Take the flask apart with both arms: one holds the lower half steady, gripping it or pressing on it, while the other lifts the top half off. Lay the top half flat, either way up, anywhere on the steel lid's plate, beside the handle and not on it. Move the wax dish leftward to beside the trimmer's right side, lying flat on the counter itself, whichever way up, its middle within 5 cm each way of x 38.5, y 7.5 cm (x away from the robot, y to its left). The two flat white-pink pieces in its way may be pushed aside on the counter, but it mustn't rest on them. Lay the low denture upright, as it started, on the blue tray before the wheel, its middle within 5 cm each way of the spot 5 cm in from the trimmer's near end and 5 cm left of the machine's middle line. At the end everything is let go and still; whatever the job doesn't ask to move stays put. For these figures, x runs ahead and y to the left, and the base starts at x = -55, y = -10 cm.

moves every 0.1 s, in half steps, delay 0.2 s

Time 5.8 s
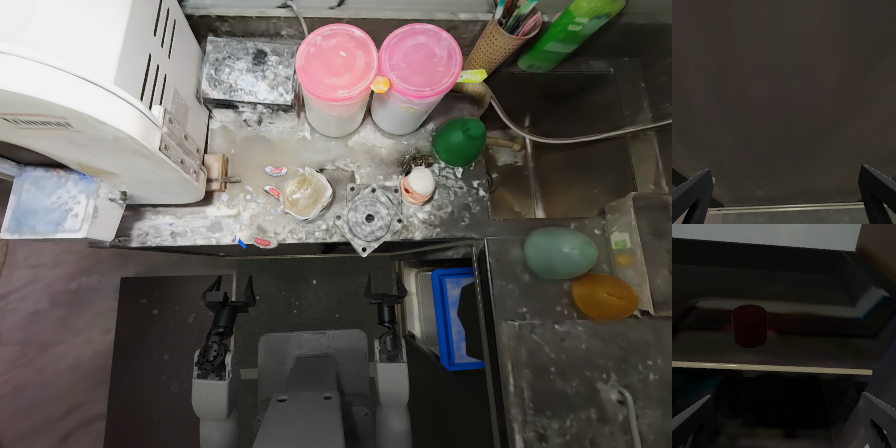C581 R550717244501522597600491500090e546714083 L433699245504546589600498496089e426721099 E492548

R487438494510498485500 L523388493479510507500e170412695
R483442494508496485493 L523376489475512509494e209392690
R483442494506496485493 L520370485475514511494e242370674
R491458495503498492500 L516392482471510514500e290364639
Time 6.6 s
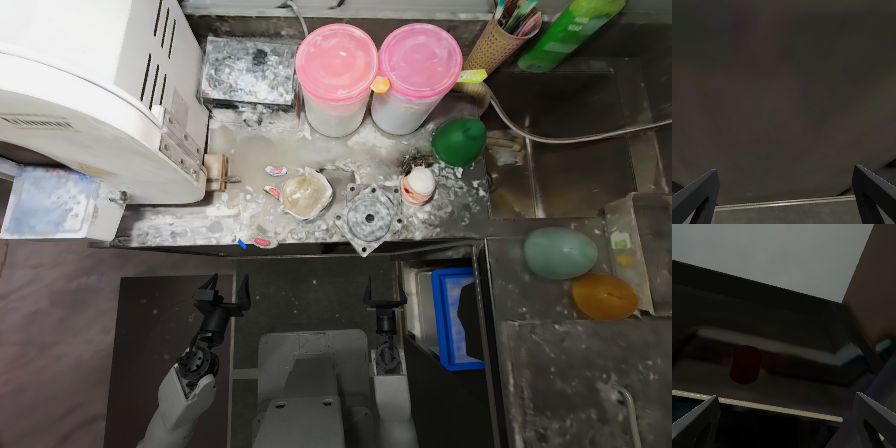C581 R545698242502512599597474501083e551704081 L437677246509553584600495492080e385706120 E492548

R490454497503498492495 L502440500497506506493
R490464497501498494495 L508460499492500503493
R485456496503498490500 L510452499494506499500
R492468499501500494500 L504460499490500503500
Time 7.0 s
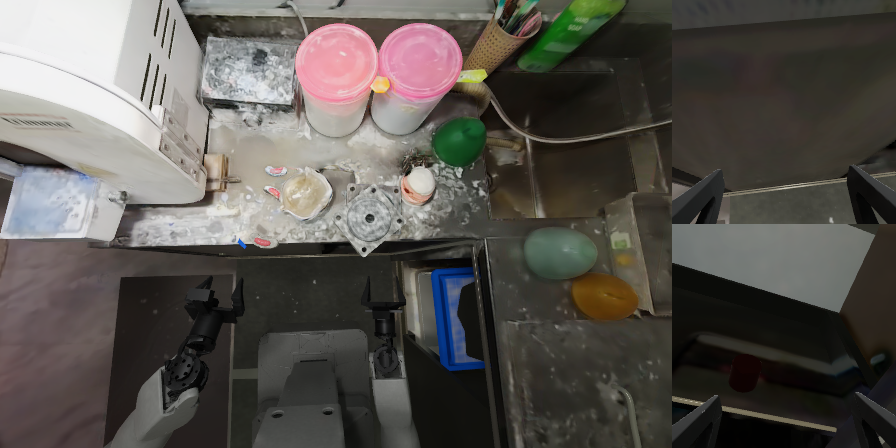C581 R543693242502511599595469502079e552694080 L438668244510559580599499488073e374690128 E492548

R486456498503498492500 L502448502496504502494
R492464497501500494500 L504458501493498505493
R486454498503498492500 L504448501496504501500
R492466499501500494500 L504462501494502501500
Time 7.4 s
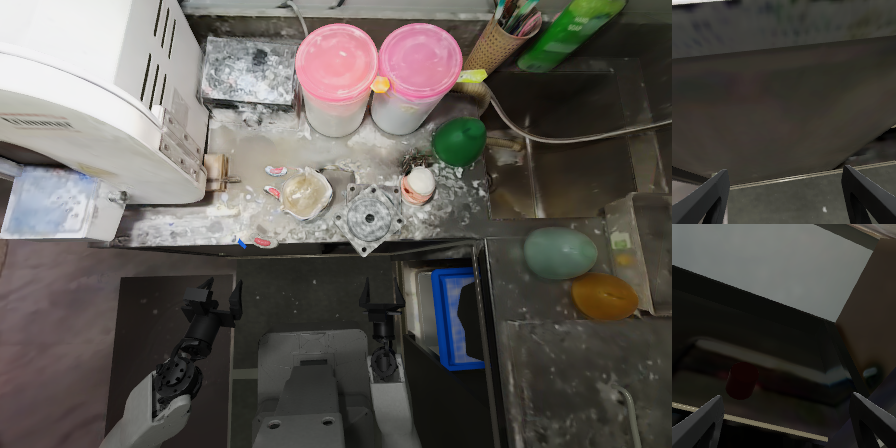C581 R541687242502510600593464502078e552684080 L440661244512562578599499486067e373679128 E492548

R496476499 L502474500493498505500
R492464499501500492494 L506462501494502503492
R492468499501498492494 L506464501492500503492
R484454500503498490500 L508450501494504501500
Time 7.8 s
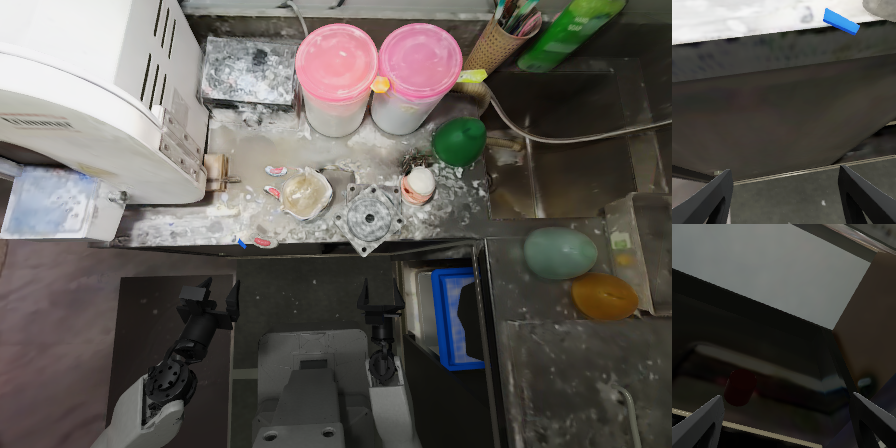C581 R539684241502509600592460502077e553674079 L441656244512564575599499484063e372669128 E492548

R492462501503500492500 L506460501492500503500
R490456501503500490500 L510448501494506503492
R490466501501498492500 L508462501491502505492
R486452502503498490500 L510448501494506501500
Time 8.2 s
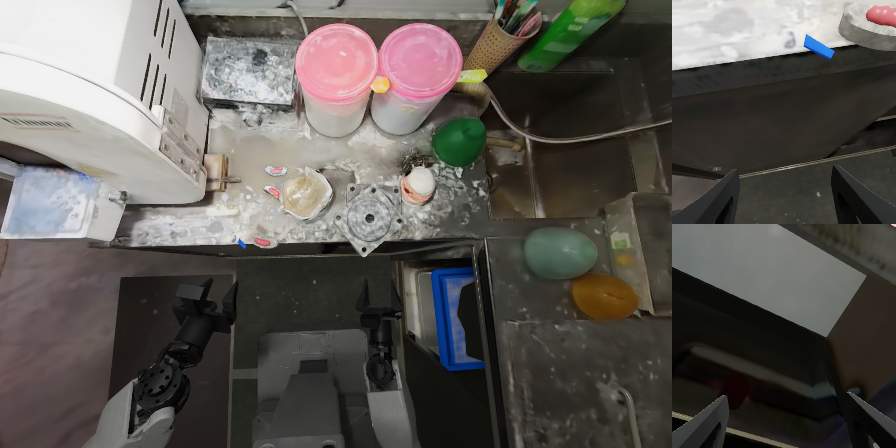C581 R537679241503508600589454501072e553664080 L443650244514567573598498482054e372659130 E492548

R494460503503498492500 L504458503493500505500
R490452503502498488500 L517448508494508503490
R492468501501500492500 L515462506492506503489
R494476501 L501468508493498505494
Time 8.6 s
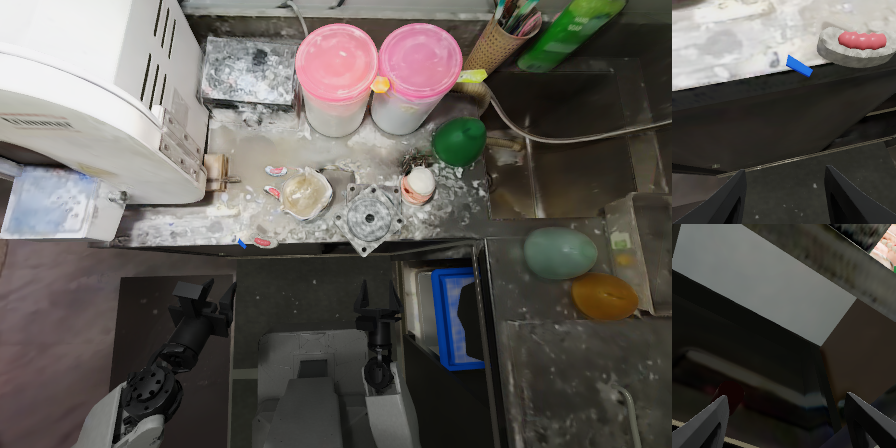C581 R535673241502507600586448502072e553654081 L446644243517570569598498478046e370648132 E492548

R492464503503498492500 L507454511495504505500
R494470503501498492500 L516466502490502503500
R488458503502498488494 L524446515494510501489
R494462503503500492494 L510454517493500507489
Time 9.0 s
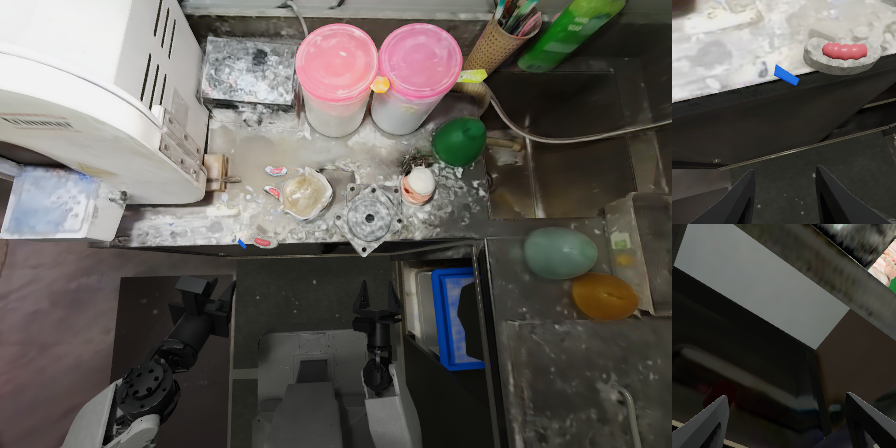C581 R534670241502507600583444502072e554645082 L449640244518574565597498475037e369637135 E492548

R490456503502500488500 L527448519492510503494
R492470503501500492500 L512458517493502507500
R488460503503498490500 L525452521493510505490
R494466503503498492500 L514460518493502507489
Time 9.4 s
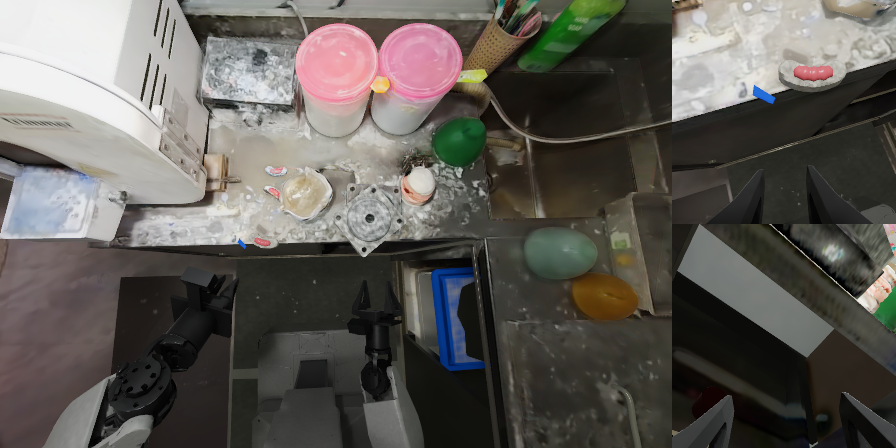C581 R532665241502505600578438502066e554636083 L454633246520577560595498470026e368626142 E492548

R492458503502500488500 L531452522492510503494
R492468503501500492500 L517458520495504507500
R488462503501498490500 L534454526493510507494e493404569
R489454505502498484500 L541446535491512507493e490390596
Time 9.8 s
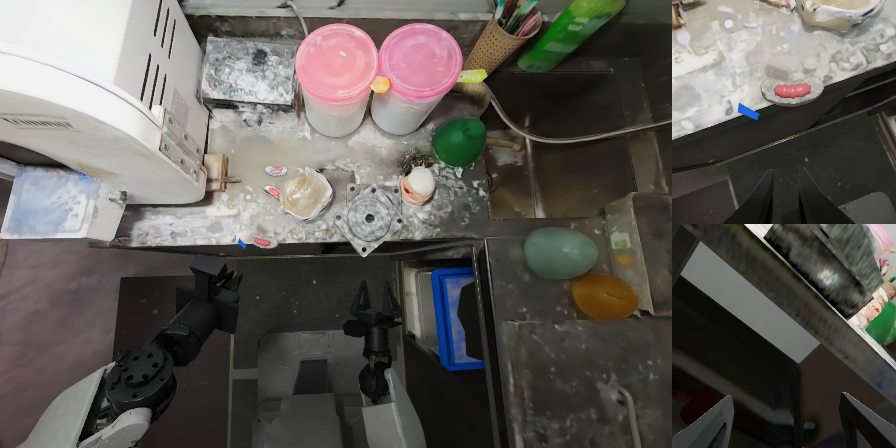C581 R531660241502504600574432501066e554627085 L458628248522580555594499465015e368614150 E492548

R487446506503500479495 L556448545491518505489e492394626
R485446506504500481495 L562446561493522507494e500406641
R493464505503500490500 L551464554495518507500e499422623
R495474505503498490500 L565476554495524505500e509430624
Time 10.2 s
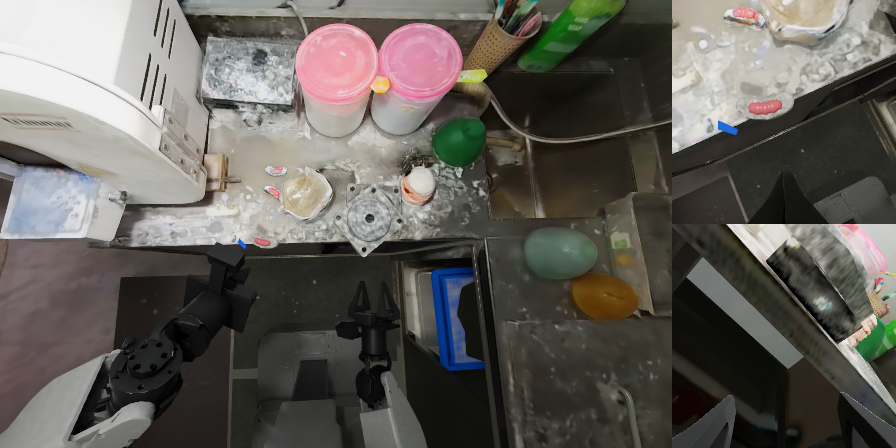C581 R528654241502504600565424501062e554619087 L465622251524583550591499459000e367601161 E492548

R493472505502498486500 L576478563499528504500e516422629
R493474505502498486500 L574480563500528502500e519426619
R493474505502500488500 L581480570502532502500e526420624
R493474505500500488500 L588482576502534502500e532414627
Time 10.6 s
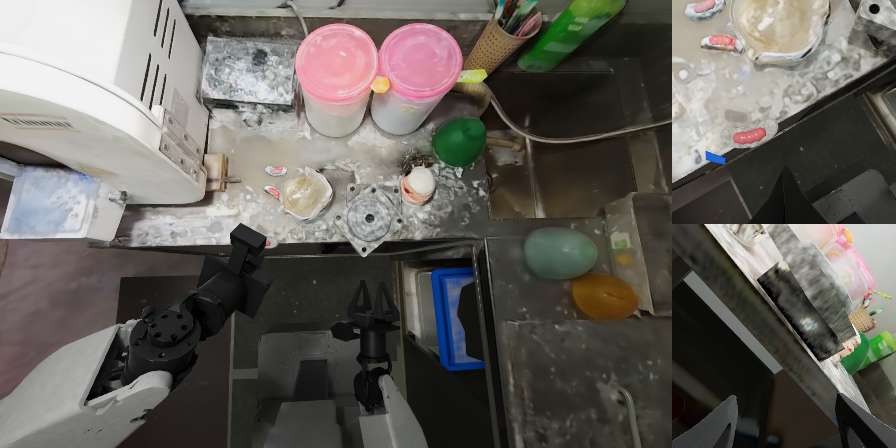C581 R527649242502502600558419500061e555619087 L472621256527585545587499450000e367593175 E492548

R491472505500498488500 L593486579502536502500e540410628
R495480505503498492500 L573484567502530502500e532414609
R495482505503500492500 L575486571502532502500e539414606
R493480505500500488500 L578488577504534501500e547416605
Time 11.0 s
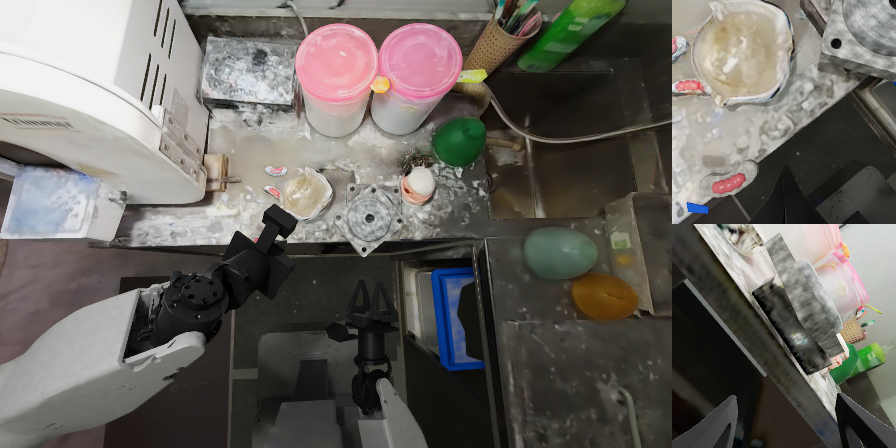C581 R526645242502502600552414500061e557619087 L483621263533585540579498439000e370585189 E492548

R491476505500500488500 L583490582504534501500e557416604
R497478504501500492500 L565488564504526501500e545424585
R497482504501498492500 L565490564504526501500e550424580
R492482503500498488500 L565492566504528501500e556424576
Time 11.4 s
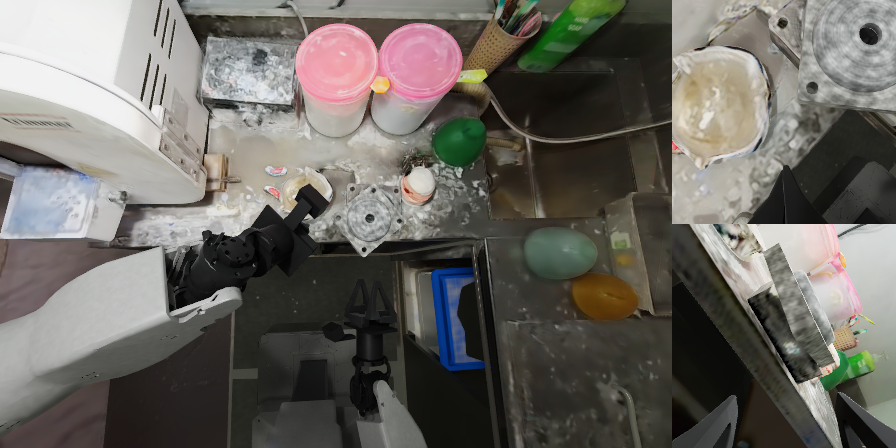C581 R524642243503501600545411500061e558619088 L493623271539586534568498427000e375575202 E492548

R493480505502500488500 L563494569504526501500e561428571
R495482507501500492500 L549488552506516499500e547438553
R495486505501498494495 L539486539506512499500
R497486504501498494495 L530492530502512500500
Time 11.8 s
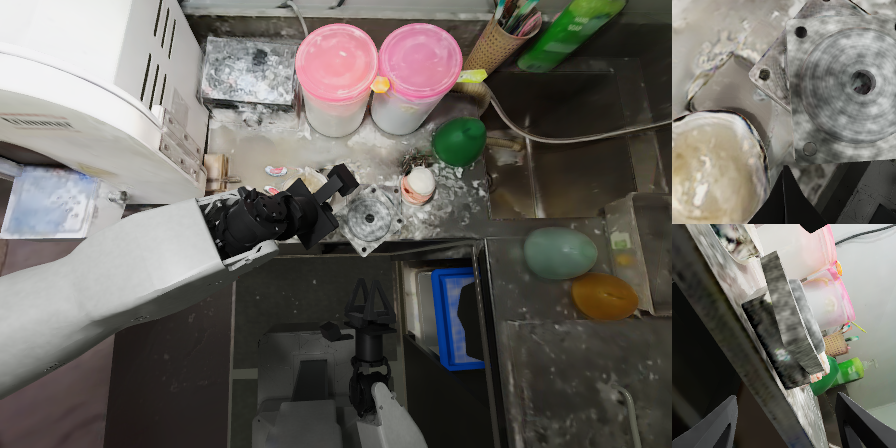C581 R523640243502501600539408500061e559619089 L503625281544586527555499416000e384564215 E492548

R496488502501500494500 L526506527500512502500
R497488504501500494500 L525506521502508500500
R496488502 L522500515502508500500
R498490502499500496500 L518498512500506500500e520482514
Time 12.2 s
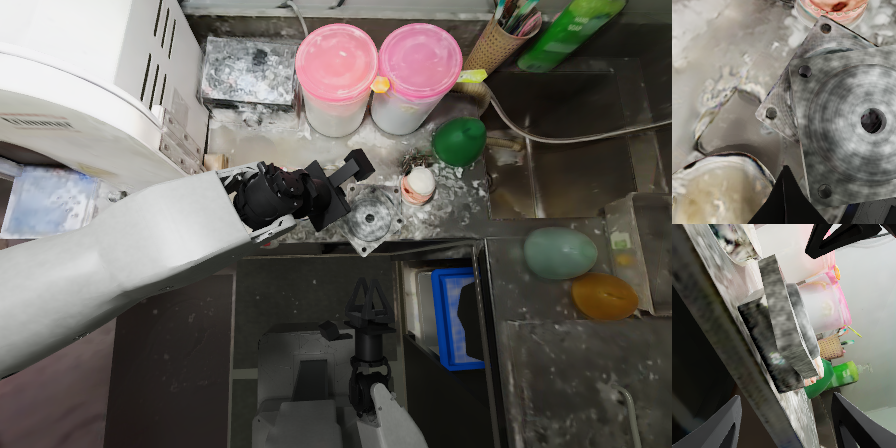C581 R523638244502501600535406500056e560619090 L509625286546585525548499412000e390558221 E492548

R498490502 L514496516502504500500
R496492502499498496500 L516494514502506500500
R496492502 L515498510500506500500
R499492504 L515500510500506500500
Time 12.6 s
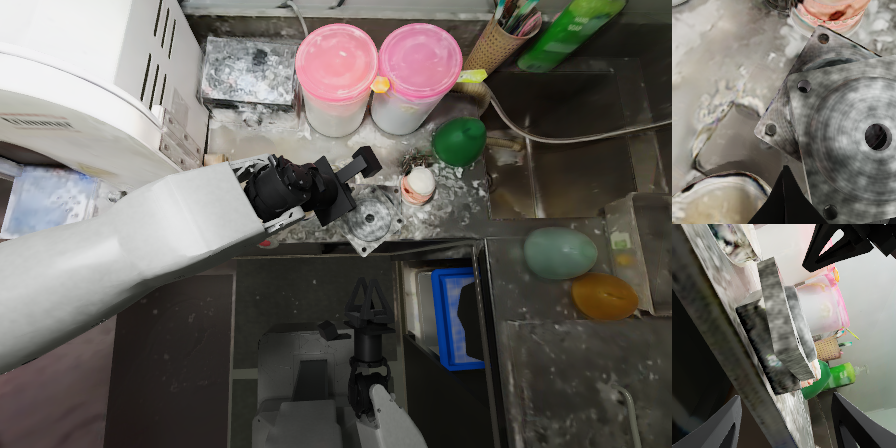C581 R523637244502501600533406500056e561619090 L512626288547585523544499410000e394557223 E492548

R499492504 L511498507
R498492502 L505496505e506506497
R498494500 L502496502e501506496
R498496500
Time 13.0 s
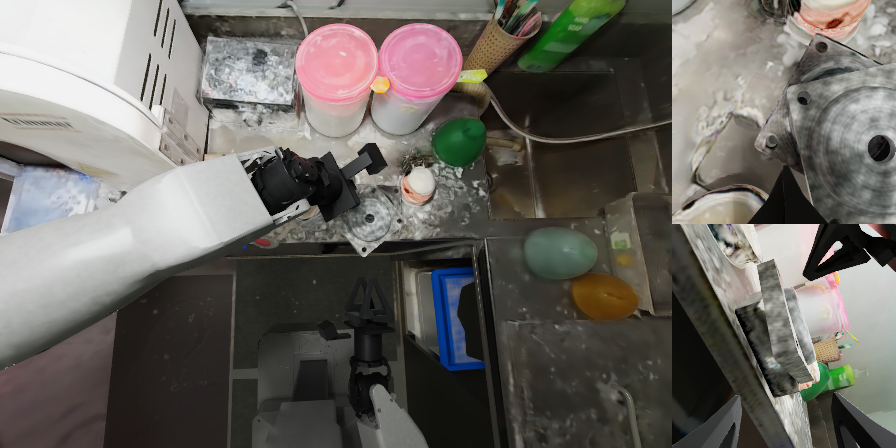C581 R522637244502501600532405501056e561619090 L514626290548585521541499409000e396556224 E492548

L498504498
hold
hold
hold
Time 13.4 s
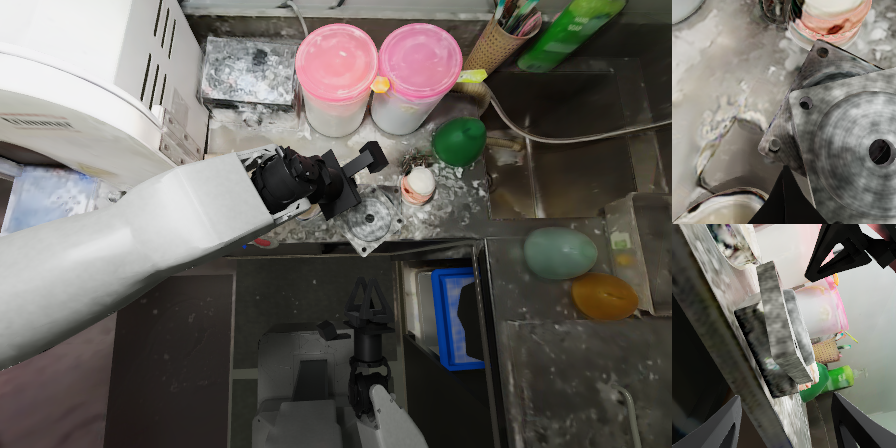C581 R522637244502501600532405500056e561619090 L514626290548585522541500409000e397556224 E492548

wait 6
R500496502501502490500 L513514510500506500500
R501498504500504482500 L525532521500514500500
R502498512499506476494 L527542523502514500500
R504498520500508472494 L528538515502510500500e538534497
R503496536500508470494 L515530508e521544489
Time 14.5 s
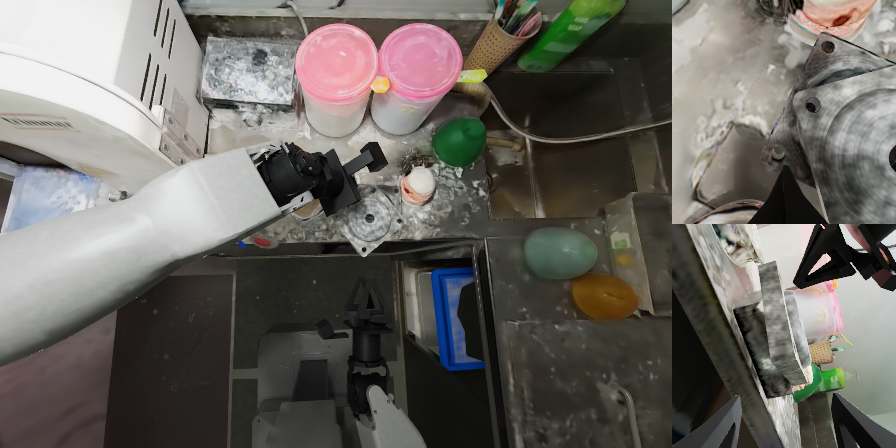C581 R522636245504501600523403500055e562619092 L516631292549585518536499407000e400557225 E492548

R504498546498508472500 L506532497
R503494536500504484500 L497528488
R502492532501502494500 L498514498
R502498528499502496500 L500506500
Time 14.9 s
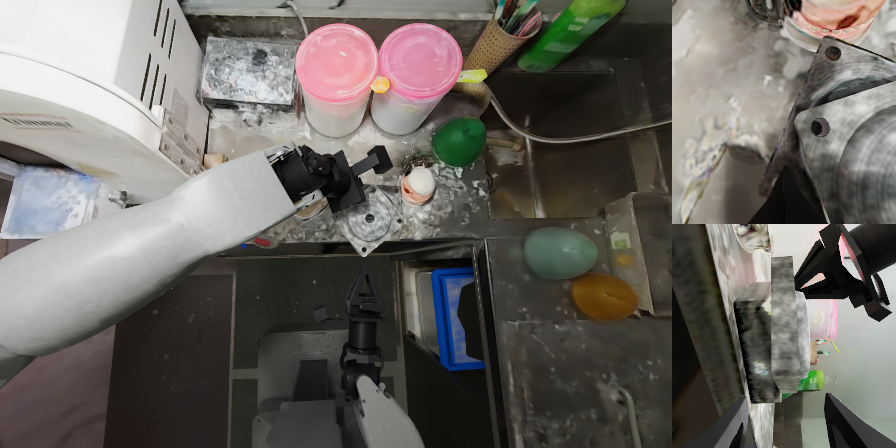C581 R522636251508500600504400500047e563622099 L519637293550585517533499406000e405563224 E492548

R501502526 L500508502e501520490
R501496520502502498500e483504512 L500506502e501522490
R502496516e481504508 L499516492
R500500514 L498516486
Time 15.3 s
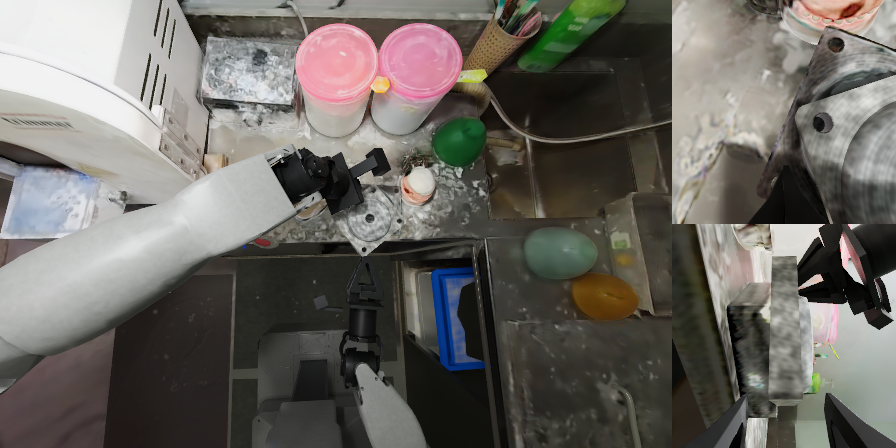C581 R522636256509500600500400500047e563623104 L518638294550585518533500406000e405564224 E492548

R498502514 L498516484
R500498516 L496516486
R500498516 L497518488
R500500516 L497518488
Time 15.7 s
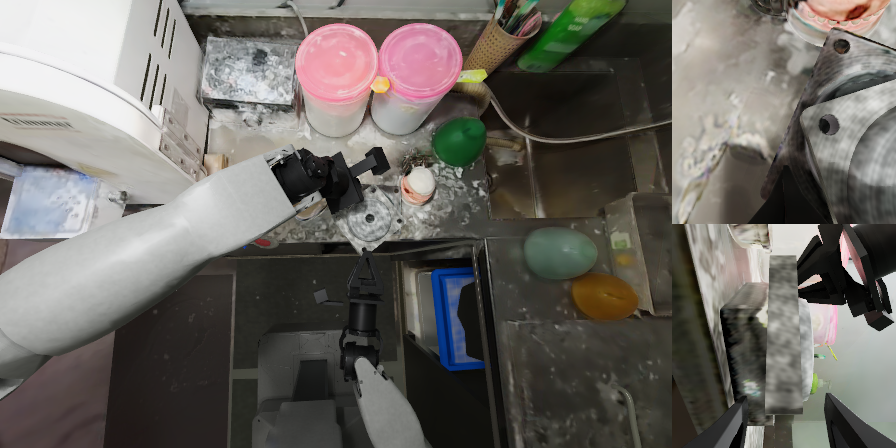C581 R523636259510500600500400500047e561624106 L518638294550585518534500406000e405566223 E492548

R501498510498500500460 L496518486
R500498504498500500460 L497516488e497514492
R500498500500500500468 L497518488
R500500500500500500480 L497518488
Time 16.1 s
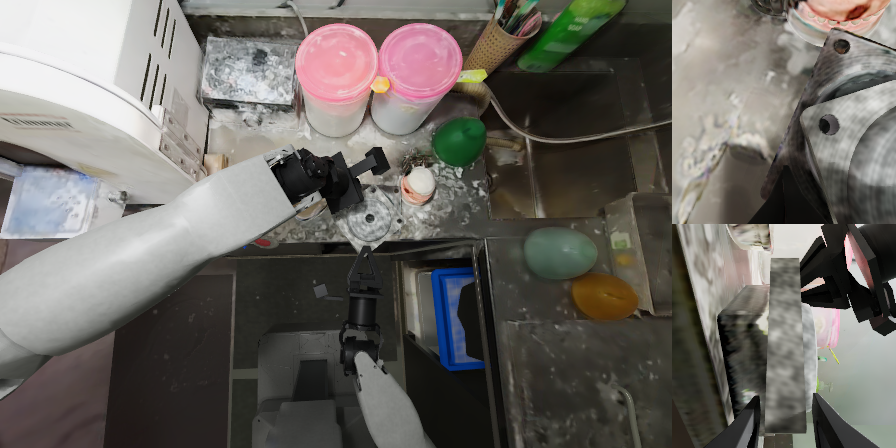C581 R523636261510501600500400501026e561625108 L518638294550584518534500406000e405566223 E492548

R500500500500500500480 L495516489
R500498500500500500480 L495516489
L495516489
L497516488
L497516488
L497516488
L497516488
L495516489
L497516488
L497516488
L497516488
L497516488
L496516486
L496516486
L495516489
L495518489
L495516489
R500486498 L497516488
R500474498 L497516488
R501476480 L497516488
R501476462 L495516489
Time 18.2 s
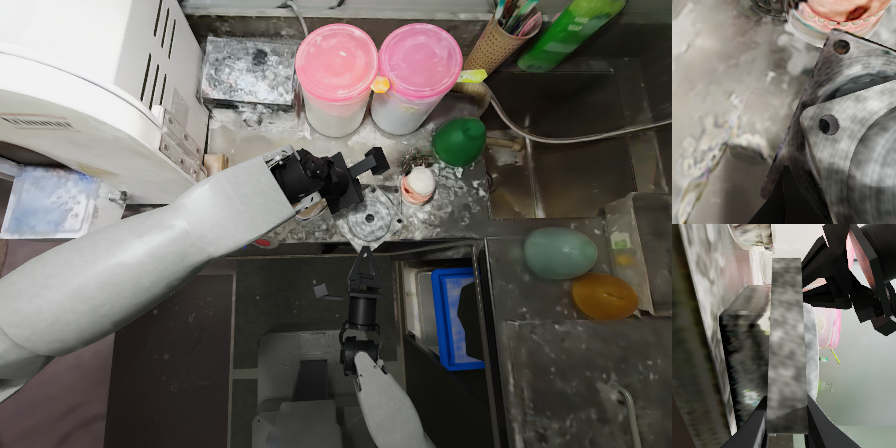C581 R522636261510501600500400502021e561624107 L518638294551584519534500406000e405567222 E492548

R498472438 L495516489
R501470427 L497516488
R511456428508500499490e513472428 L497516488
R520446433508500499490e515468428 L497516488
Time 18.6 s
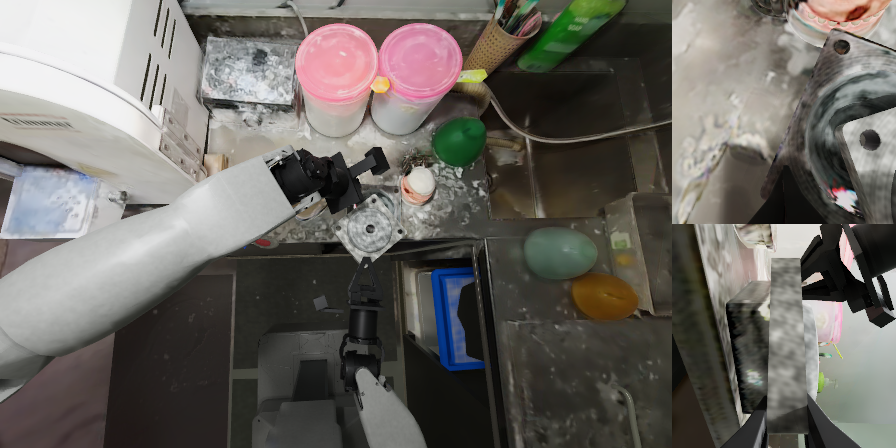C581 R523635253510505599501400505021e563622101 L518638294551584519534500406000e405567222 E492548

R525438442508500499490 L495516489
R538436451510500497490 L495516489
R555438459512502497490 L495516489
R564438462512502497490e532462450 L497516488
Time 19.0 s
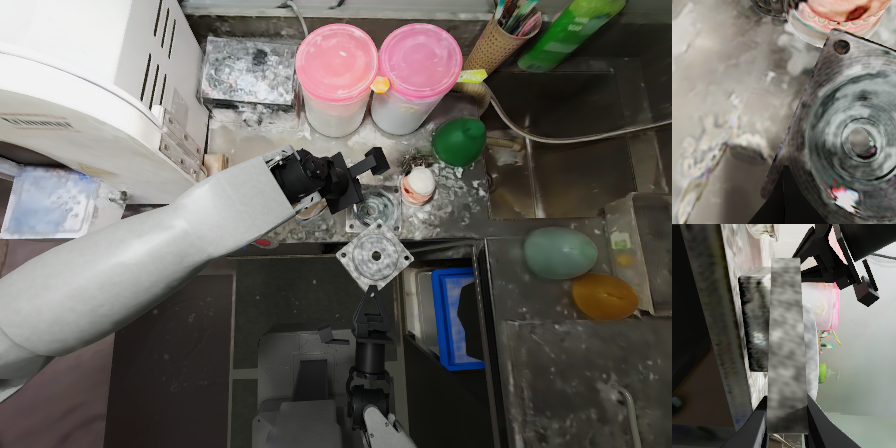C581 R526633240509508599502400508021e566616088 L518638294551584519534500406000e405567222 E492548

R563442468512502497490e529462454 L497516488
R561444470510502499490 L497516488
R564448476510502499490 L495516489
R539450487512502497490 L497516488
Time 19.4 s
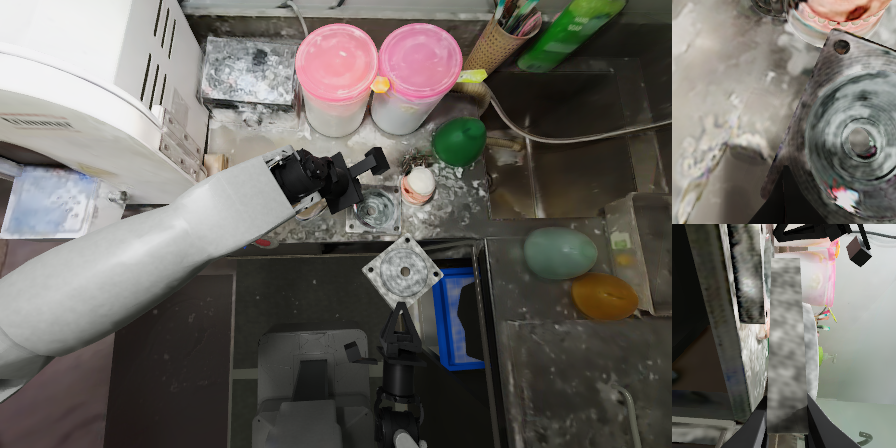C581 R539629232512510599502400510021e573610079 L518638294551584519534500406000e405567222 E492548

R539450491512502497490 L495516489
R551448490510502499490 L497516488
R570448483510504497490 L495516489
R545454490510504497490e535472490 L497516488
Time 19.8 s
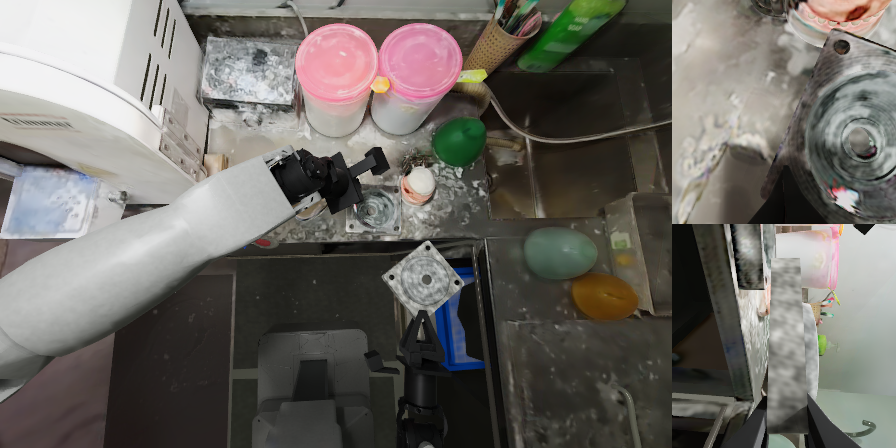C581 R549628228513512598502401512021e578604074 L518638294551584519534500406000e405567222 E492548

R539456491510502497490e535472492 L495502493
R547450490510500499490 L497488494
R569446485510504497490 L496476499
R545454492511504495490 L496478502
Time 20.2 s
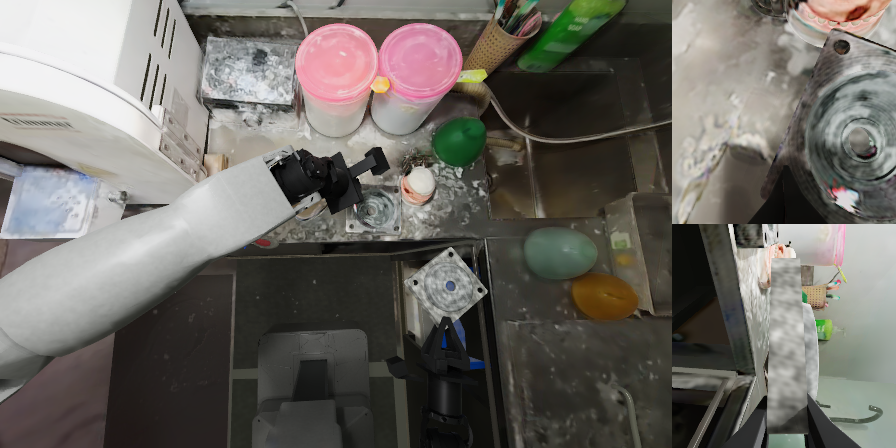C581 R560627225516515598504401514021e583599070 L518638294551584519534500406000e405567222 E492548

R535458490510500497490 L492462503502498498514
R547456486510500499490 L482446502502496498507
R568456479509504495490 L476438501503496496505
R543460487509504495490 L479454509504496498500
